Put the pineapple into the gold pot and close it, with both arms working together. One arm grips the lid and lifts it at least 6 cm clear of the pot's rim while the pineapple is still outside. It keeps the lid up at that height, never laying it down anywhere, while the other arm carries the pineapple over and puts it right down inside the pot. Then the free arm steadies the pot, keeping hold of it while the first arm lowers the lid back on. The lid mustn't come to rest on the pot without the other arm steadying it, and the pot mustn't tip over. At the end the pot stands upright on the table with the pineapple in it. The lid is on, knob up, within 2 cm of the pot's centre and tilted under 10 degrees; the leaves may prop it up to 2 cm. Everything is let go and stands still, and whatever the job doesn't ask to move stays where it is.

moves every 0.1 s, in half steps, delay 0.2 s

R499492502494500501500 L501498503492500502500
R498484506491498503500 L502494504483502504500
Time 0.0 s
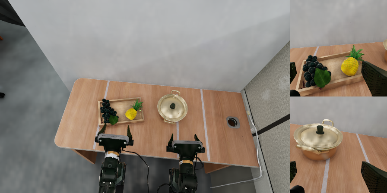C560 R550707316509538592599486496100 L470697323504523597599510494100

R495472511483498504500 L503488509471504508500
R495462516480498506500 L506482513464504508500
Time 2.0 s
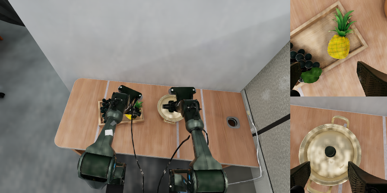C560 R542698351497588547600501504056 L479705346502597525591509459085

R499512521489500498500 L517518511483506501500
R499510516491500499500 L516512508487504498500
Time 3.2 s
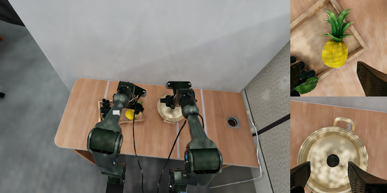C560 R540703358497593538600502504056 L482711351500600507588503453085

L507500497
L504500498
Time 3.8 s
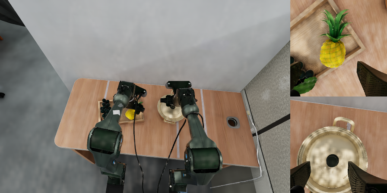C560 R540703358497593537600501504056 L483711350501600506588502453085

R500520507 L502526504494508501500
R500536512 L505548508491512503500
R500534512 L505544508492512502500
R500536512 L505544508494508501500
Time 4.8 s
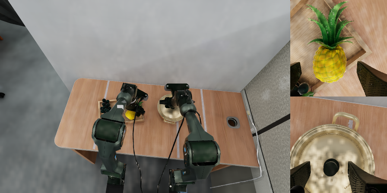C560 R540712360498593536600501505056 L484722351500600498584499446085

R501518503 L498524499
R501518503 L498524499
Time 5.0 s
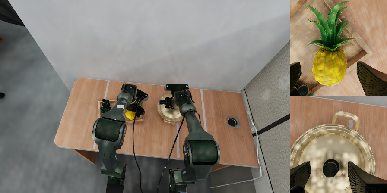C560 R540712360498593536600501505056 L484724351500600499584499446085

R500518500 L498524499
R500516500 L498522499
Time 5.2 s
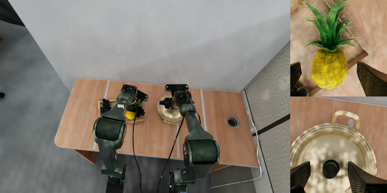C560 R540714360498593536600501505056 L484725351500600498584499446085

R500512500 L498516499
R501508503 L498510499
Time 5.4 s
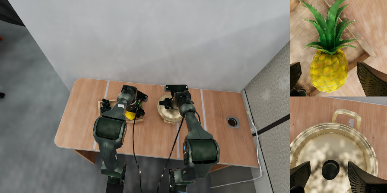C560 R540715360498593536600501505056 L484727351500600498584499446085

R501506503 L498508499
R500504500 L498506499
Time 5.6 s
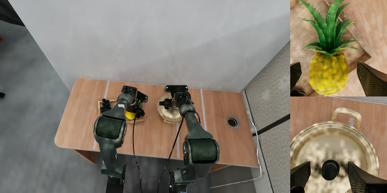C560 R540715360498593536600501505056 L484727351500600498584499446085

R500504500503500499460 L498504499500500500460
R500504500503500499460 L498502499500500500460
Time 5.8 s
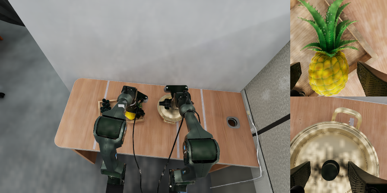C560 R540715360498593536600501505056 L484728351500600499584499446085

R500502500502500501466 L498502499500500500469
R499500502502500501485 L500502500500500500484
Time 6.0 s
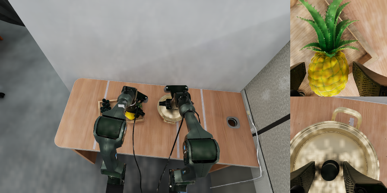C560 R540716360498593536600500505032 L484728351500600499584499446064

R499500502502500501486 L498502499500500500484
R500500500502502501486 L498500499500500500484
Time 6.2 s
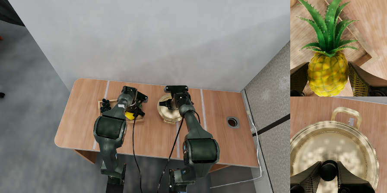C560 R540716360498593536600500505022 L484728351500600499584499446057

hold
hold
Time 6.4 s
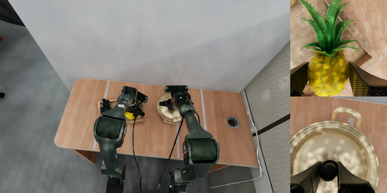C560 R540716360498593537600500505022 L484728351500600499584499446056

hold
hold
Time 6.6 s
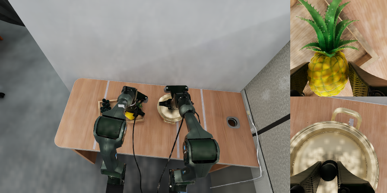C560 R540716360498593537600500505022 L484728351500600499584499446056

R498472499 L500474500504500501490
R500444500 L500446500508500498490
R507404497 L506412502514502497490
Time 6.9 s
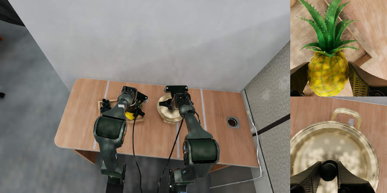C560 R540716360498593537600500505022 L484728351500600499584499446056

R511370498500504500490 L512386503518504495490
R546374487500514500490 L542386508519512496490
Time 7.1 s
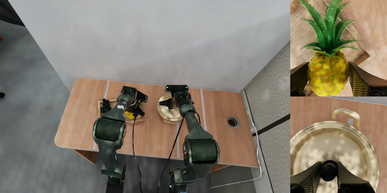C560 R541713360498593536600500504022 L484725351501600502584500446056

R580392476500524500490 L570394510520520494490
R596432469498530499490 L588428507515526495490
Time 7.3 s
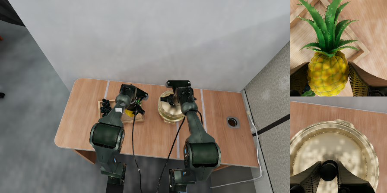C560 R542703361499593537600500503022 L485717352502600507583502445056

R596460469498530499490 L591454507509526497490
R590474472500528500490 L590470508507524497490
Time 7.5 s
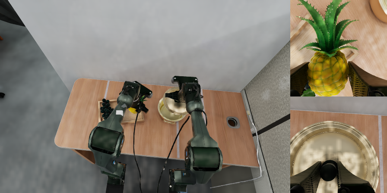C560 R548696360501593537600501495022 L491710353504599511579504439056

R562480481500518500490 L561480506504516498490
R562480481500518500490 L561486506503516499490
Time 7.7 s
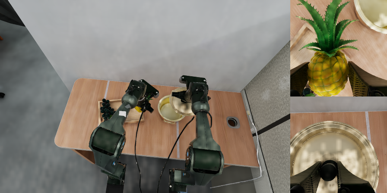C560 R556694358504593536599501486022 L499707353506599514574505433056

R568480480500520500490 L571488508503520499490
R582478477501524498490 L587486509504524498490
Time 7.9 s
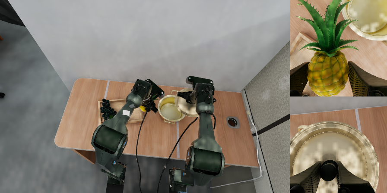C560 R562694356507593535598501480022 L504706354507599515570506429056

R560478482501518498490 L563488505503518499490
R556480484501516498490 L559488505503516499490
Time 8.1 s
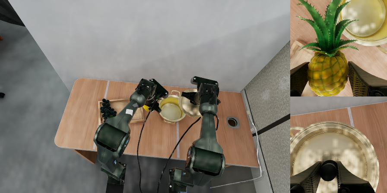C560 R568693355509593535596501473022 L510706355508599515566506425056

R556482484501516498490 L558486507503516499490
R560482482500518500490 L562486507504518498490
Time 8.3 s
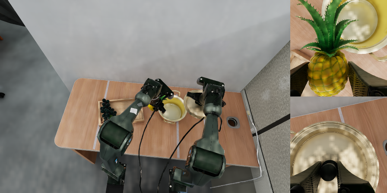C560 R573693354511593535595501468022 L515706355509598515562506422056

R553486484500516500490 L554486504504516498490
R541488488498512499490 L544488502503514499490
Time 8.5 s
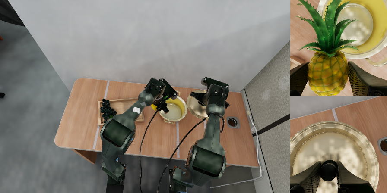C560 R577692352513593535593501463022 L520706356510598515559507419056

R533492490497508501490 L537488502503510499490
R527492491497506501490 L531488504501510498490
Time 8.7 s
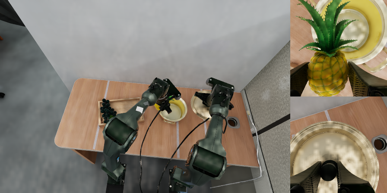C560 R582691351515593535591501458022 L524706356511598516555507417056

R526492493497506501490 L527486503501508498490
R520492494497504501490 L525486502501506498490
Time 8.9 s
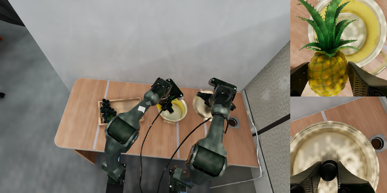C560 R584691351516593534590501456022 L527706357512598516553507415056

R520494494497504501490 L524486499501506498490
R520494494498504499490 L524488499500506500490
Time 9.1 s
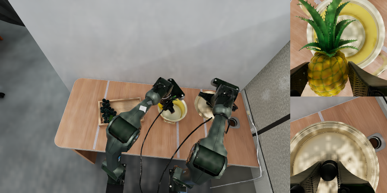C560 R586691350516593534589501454022 L528706357512598516551507414056

R519492493498504499490 L522488500500506500490
R512492496 L514488500
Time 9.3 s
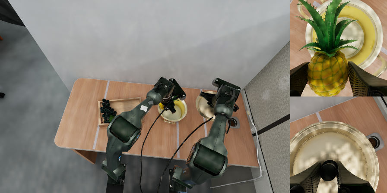C560 R588691350517593533588501453022 L530706357513598516549508413056

R508492498 L510486499
R507492500 L507486500
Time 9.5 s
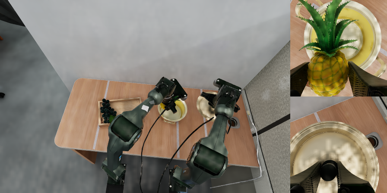C560 R589691350517593533588501452022 L531706357513598515548507413056

R506494499 L506486499
R506494499 L507488497
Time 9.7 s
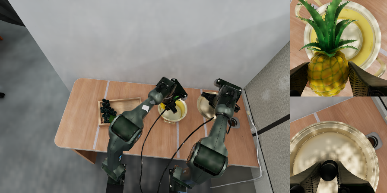C560 R589691350517593533588501452022 L531706357513598515548508413056

R504494498 L507488497
R504498498 L506490499
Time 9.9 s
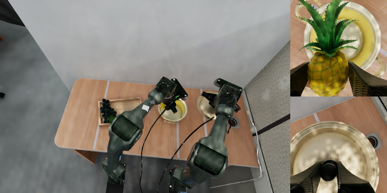C560 R589690350517593533587501452022 L531706357513598515548508413056

L503494499
hold
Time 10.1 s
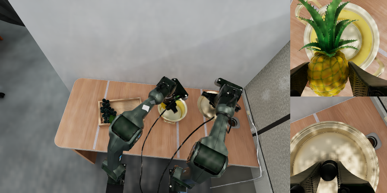C560 R589690350517593533587501451022 L532705357513598515547508412056

hold
hold
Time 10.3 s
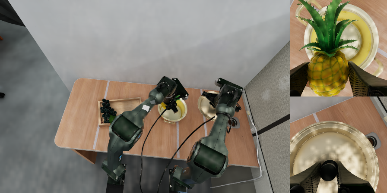C560 R589690350517593533587501451022 L532705357513598515547508412056

hold
L512516496498500503490
L525534490494500506490
L526558489489500510490
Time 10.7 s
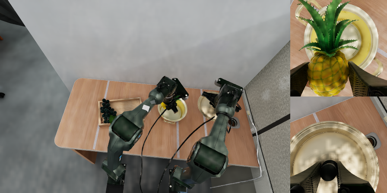C560 R589690350517593532588501452022 L532705357513598515547507412056

L520572491485498512490
L507574497485498512490
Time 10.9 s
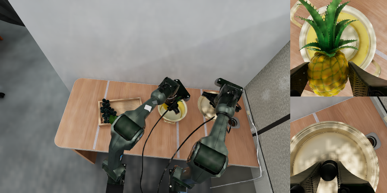C560 R589690350517593532588501452022 L535708356512598513546506412056

L500566500487498513490
L497544501492498509490
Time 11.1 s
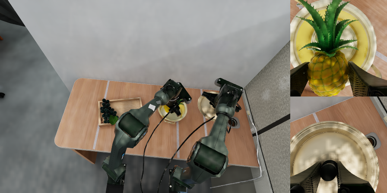C560 R589690350517593532588501452022 L537714355509599509546504411056

L497536501493498507490
L497532501496498507490
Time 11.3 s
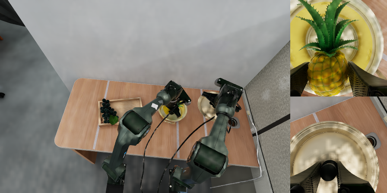C560 R589690350517593532588501452022 L537719355505600505546502411056

L497530501496498507490
L497524501497498505490
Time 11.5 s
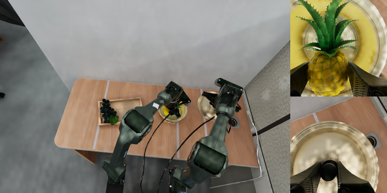C560 R589690350517593532588501452022 L537722355504600503546501411056

L496520502
L498518503498500503490
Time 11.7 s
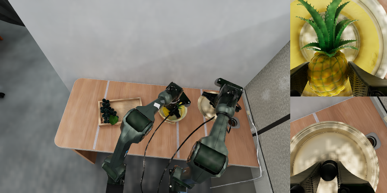C560 R589690350517593532588501452022 L537724355502600502547500411056

L496520502497500505490
L496522502497500505490
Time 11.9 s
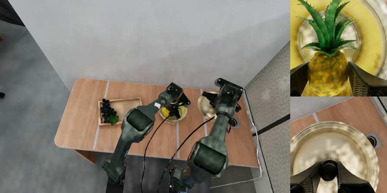C560 R589690350517593532588501452022 L537726354502600501547500412056

L496522502
L496514502
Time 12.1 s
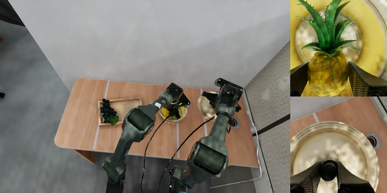C560 R589690350517593532588501452022 L537727355501600500547499412056

L496508502
L496506502
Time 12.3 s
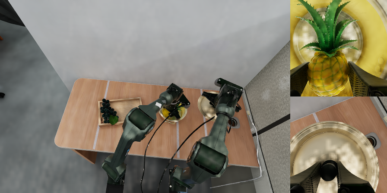C560 R589690350517593532588501452022 L537728354500600499547499412056

L496506502499500502514
L496506502499500502509
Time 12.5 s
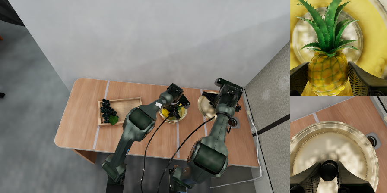C560 R589690350517593532588501452022 L537729354500600499547499412056

L496504502501500503506
L496500502
